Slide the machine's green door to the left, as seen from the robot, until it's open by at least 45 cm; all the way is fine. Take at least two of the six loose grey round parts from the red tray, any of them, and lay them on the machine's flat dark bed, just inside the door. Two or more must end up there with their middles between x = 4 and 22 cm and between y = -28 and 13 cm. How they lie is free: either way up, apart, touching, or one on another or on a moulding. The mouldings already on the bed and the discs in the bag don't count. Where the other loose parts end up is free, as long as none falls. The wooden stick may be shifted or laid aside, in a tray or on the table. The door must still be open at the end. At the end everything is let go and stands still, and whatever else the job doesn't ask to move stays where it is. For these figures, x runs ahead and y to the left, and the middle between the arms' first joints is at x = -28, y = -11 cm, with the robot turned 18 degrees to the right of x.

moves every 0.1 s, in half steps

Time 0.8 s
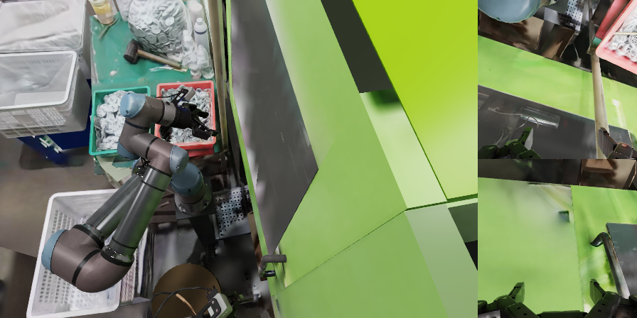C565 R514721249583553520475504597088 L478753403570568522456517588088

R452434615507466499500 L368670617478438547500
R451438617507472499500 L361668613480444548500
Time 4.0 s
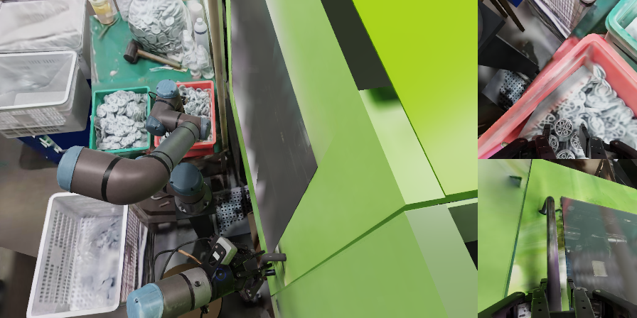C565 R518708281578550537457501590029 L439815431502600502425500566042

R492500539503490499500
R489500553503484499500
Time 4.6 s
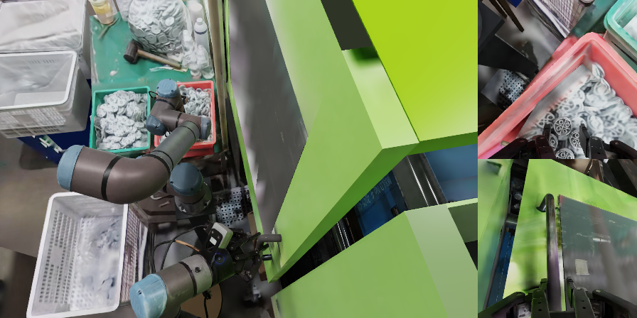C565 R516707293574548547446500584029 L440815431502600502425500567042

R463502681505450496500
R458502699506446494500
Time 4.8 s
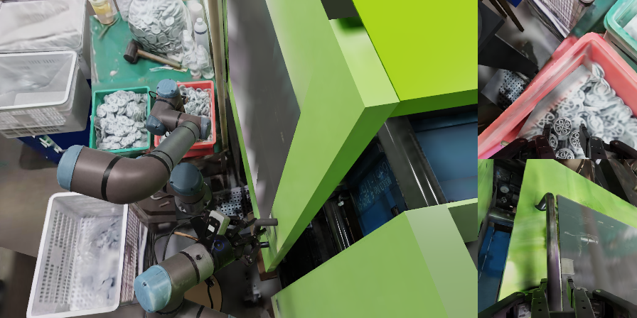C565 R514708304569547555438500578029 L440815431502600502425500567042

R455500711506442494500
R453500719506440494500
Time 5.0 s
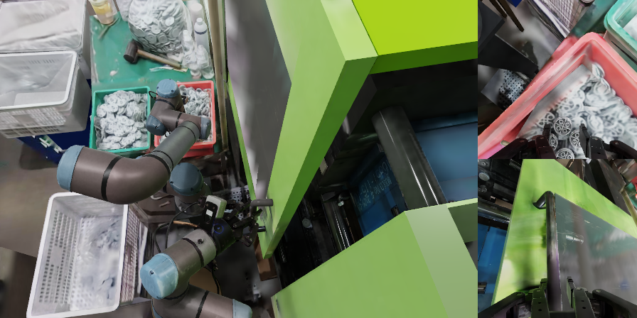C565 R511708316563546563429500571029 L440815431502600502425500566042

R454500722507438495500
R453500723507438495500
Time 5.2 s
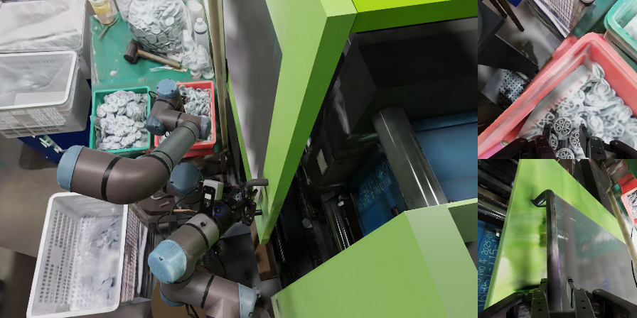C565 R508708330555544571421500561029 L440815431502600502425500566042

R453500723507438495500
R453500723510438494500
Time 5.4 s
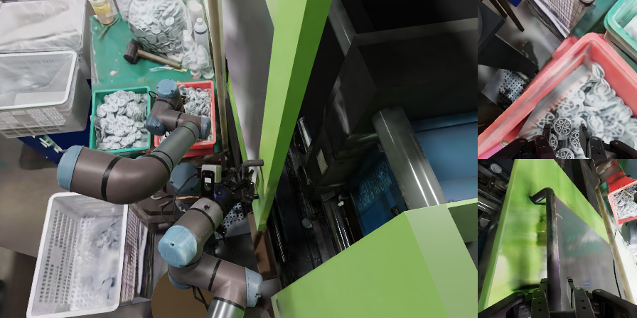C565 R506708343545543578414500550029 L440815431502600502425500566042

R453498723509438496500
R454498722509438496500
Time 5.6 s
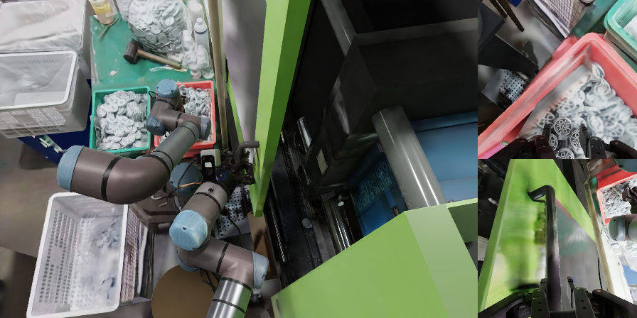C565 R503708357535541584408500539029 L440815431502600502425500566042

R456500723508446498500
R457500721508454498500
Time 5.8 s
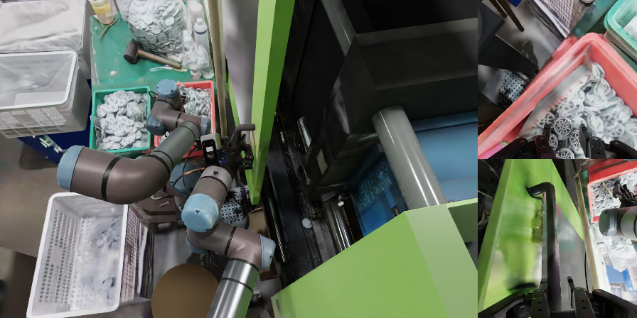C565 R500708370525539588404500527029 L440815431502600502425500566042

R459500713505468498500
R459502704504480497500
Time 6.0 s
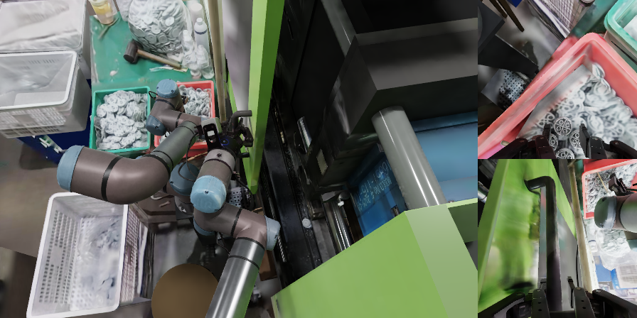C565 R498707383519538590402500520029 L440815431502600502425500566042

R461502684503488499500
R464502668501494498500
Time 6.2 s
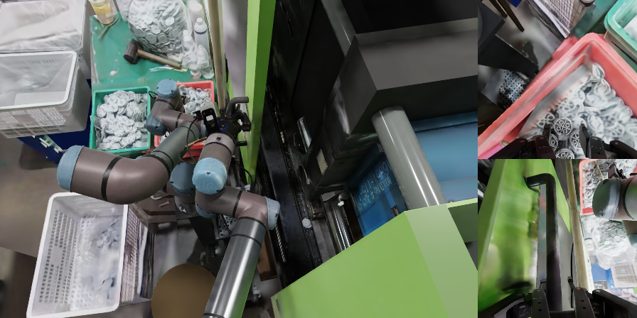C565 R496707395516538591402500517029 L440815431502600502425500566042

R470502639
R474502616
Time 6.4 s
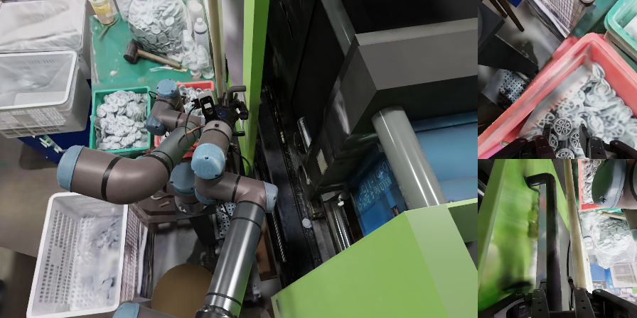C565 R495707402516537591401500517029 L440815431502600502425500566042

R479502587
R484502565
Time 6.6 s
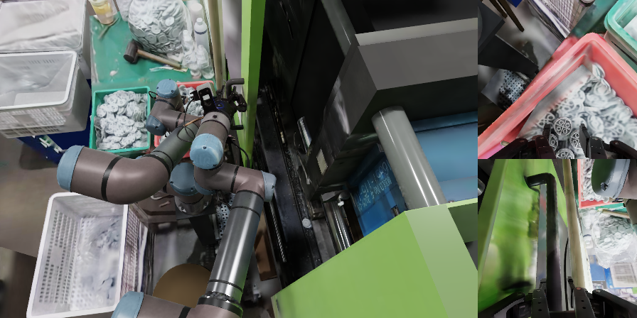C565 R494707409516537591401501517029 L440815431502600502425500566042

R494502540
R502502522
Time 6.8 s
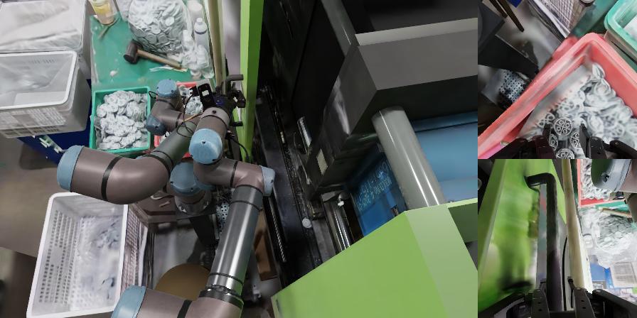C565 R493707412516537591401501517029 L440815431502600502425500566042

R503502511
R504502505
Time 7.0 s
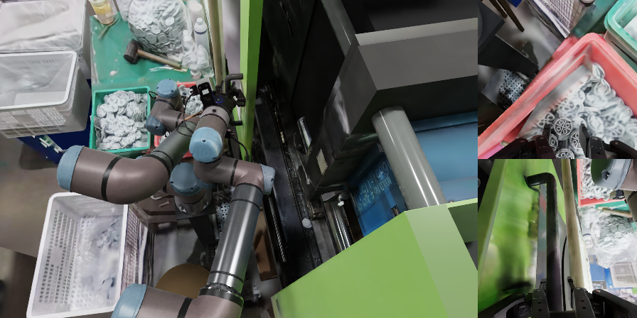C565 R493708413516537591401500517029 L440815431502600502425500566042

R503502502
R503500502
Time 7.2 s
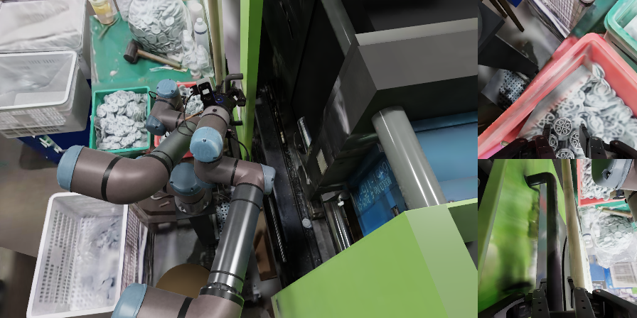C565 R493708413516538591401500517029 L440815431502600502425500566042

hold
hold
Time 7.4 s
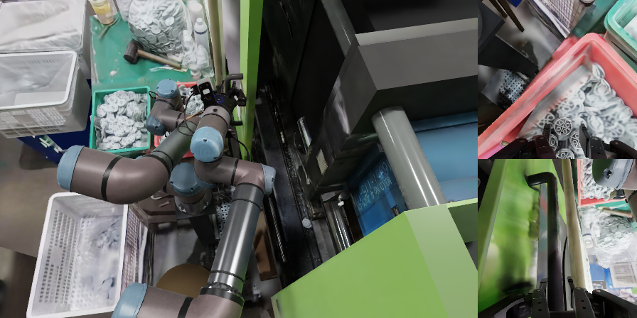C565 R493708413515538591401500517029 L440815431502600502425500566042

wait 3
R498494483 L500512500
R494486465 L499526497
R491474417 L499536497
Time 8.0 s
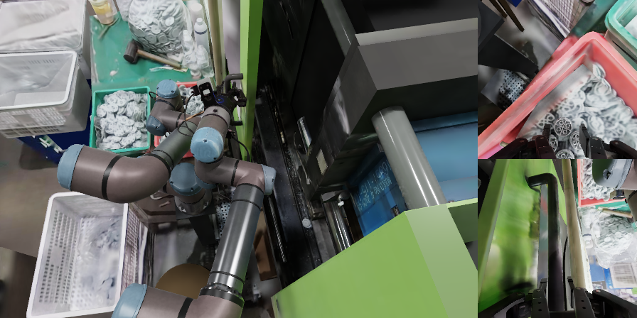C565 R493707412516538591401500517029 L440816431502600502425500566042

R487458371500502500500 L499542497
R503468327499506502500 L499536497
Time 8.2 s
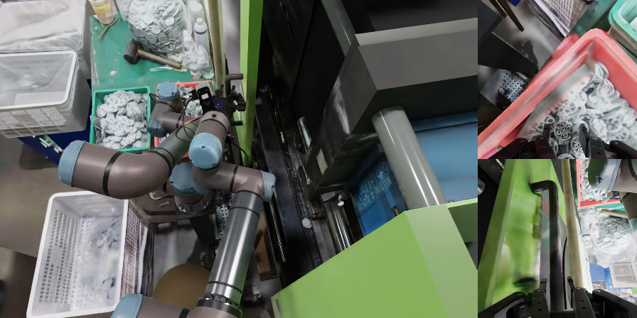C565 R493705406516538591401500517029 L439818431502600502425500566042

R519482295497510501500 L499530497
R533496273496516503500 L500520500
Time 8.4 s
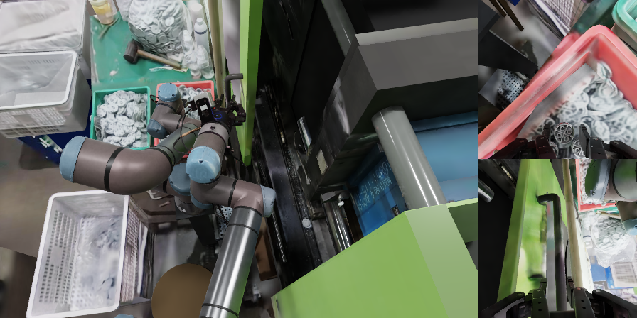C565 R494703394517538591402500519029 L439820431502600502425500566042

R542504262495520502500 L500512500
R544504254494526503500 L500506500
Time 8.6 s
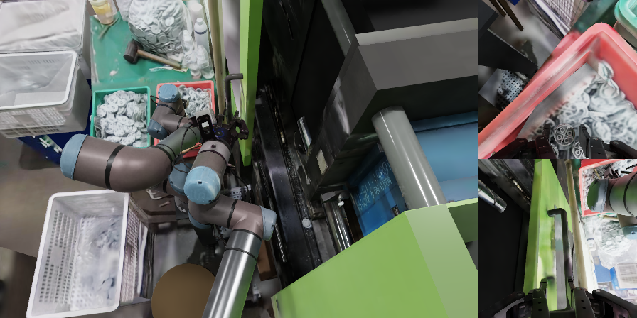C565 R496703380521539590403500522029 L439821431502600502425500566042

R543502251494534503500
R539492249493542505500 L500502500500500500460
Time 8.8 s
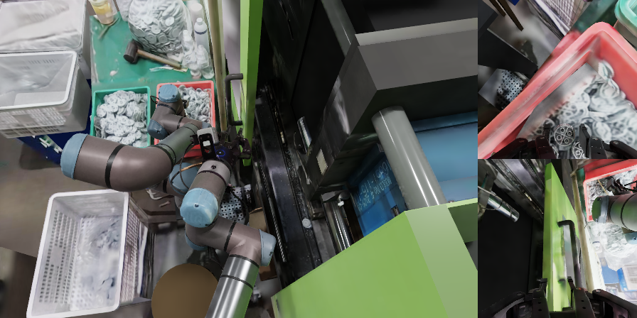C565 R499703365526541588404500529029 L439821431502600502425500566042

R536486247491548504500 L500500500500500500460
R530478246491556504500 L500500500501500498460
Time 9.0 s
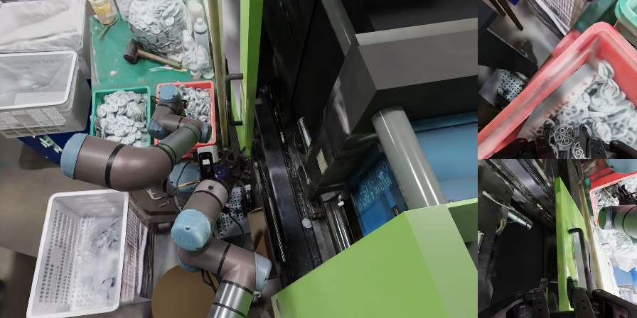C565 R502702350534542584407500538029 L439821431502600502425500566037

R525472246491560504500
R519468245493566505506 L500500500500500500469
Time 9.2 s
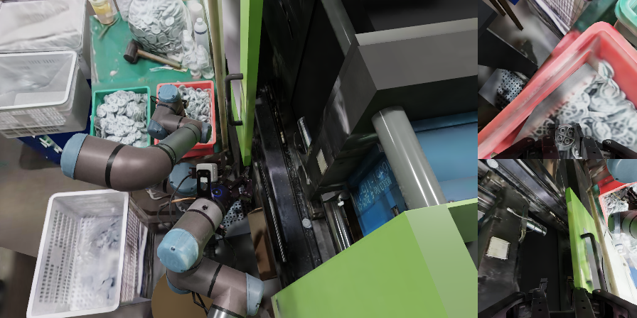C565 R503700335544545578413500549029 L439821431502600503425500566029

R512466245493568505506 L502500501500500500472
R504464243494572506513 L502490501500500500472
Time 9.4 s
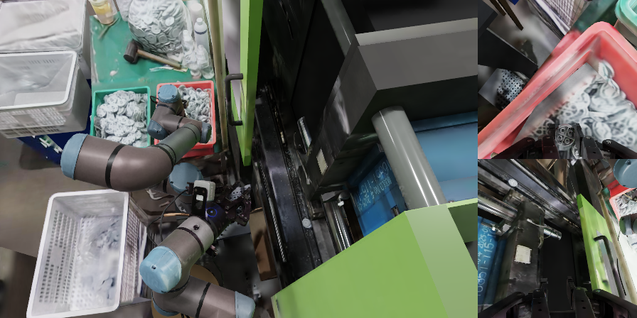C565 R504698320554547570421500561030 L439821431502600503425500566029

R497462244495572504513 L502478501500500500472
R490462252495572504518 L502456501
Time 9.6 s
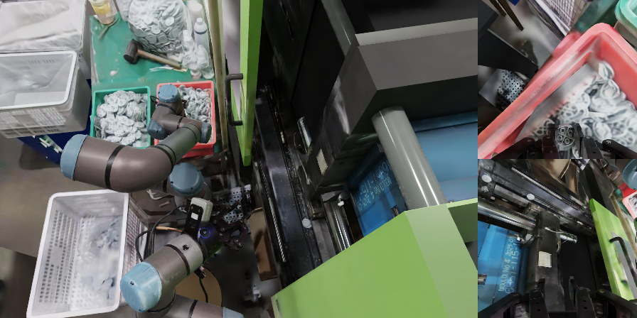C565 R504697305563549560431500572036 L439821430502600502425500566029

R486460258496570503515 L501434503
R488464301497558501514 L501432503
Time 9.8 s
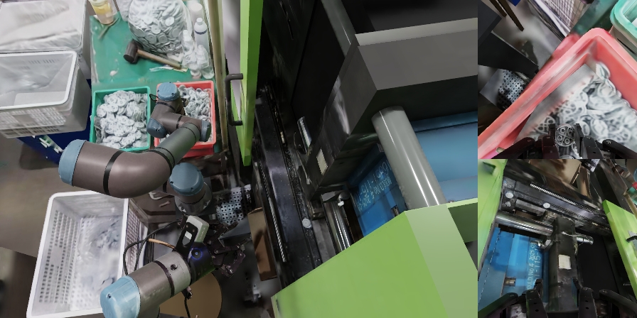C565 R503695291571550550443500582044 L440817431502600502425500566029

R490470341498546499510 L502434501
R495476394501530498507 L500452500
